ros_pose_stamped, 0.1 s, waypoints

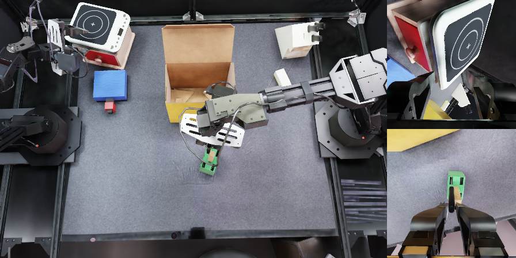R -80 -31 181, -3 0 -100, -30 -95 1, 9. L 255 333 161, 53 -61 -59, 63 -18 75, 52. Camera -285 9 1010, 29 0 -96, -2 -100 -1
right_pose: {position: {x: -0.0798, y: -0.0306, z: 0.1810}, orientation: {x: 0.988, y: -0.153, z: -0.016, w: 0.002}}
right_gripper: {position: 0.0093}
left_pose: {position: {x: 0.2552, y: 0.3334, z: 0.1612}, orientation: {x: 0.763, y: 0.460, z: 0.078, w: 0.448}}
left_gripper: {position: 0.0522}

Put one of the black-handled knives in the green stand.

right_pose: {position: {x: -0.0783, y: -0.0306, z: 0.1714}, orientation: {x: 0.988, y: -0.154, z: -0.016, w: 0.001}}
right_gripper: {position: 0.0000}
left_pose: {position: {x: 0.2553, y: 0.3336, z: 0.1613}, orientation: {x: 0.762, y: 0.458, z: 0.078, w: 0.451}}
left_gripper: {position: 0.0531}
